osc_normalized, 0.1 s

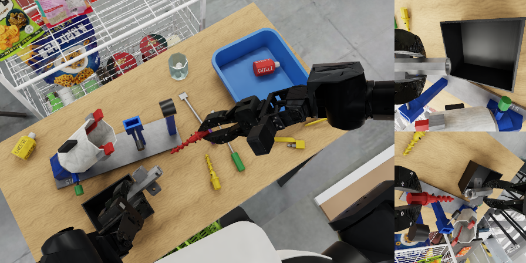R 384 -188 200, 42 66 -62, 78 10 62, 19. L 376 28 141, 48 -40 -78, 88 17 45, 28. Camera 137 6 1077, 28 -19 -94, -57 -82 0

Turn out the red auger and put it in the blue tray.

[0.006, -0.154, -0.037, 0.085, 0.068, -0.150, 1.00, 0.000, 0.000, 0.000, 0.000, 0.000, 0.000, 1.00]
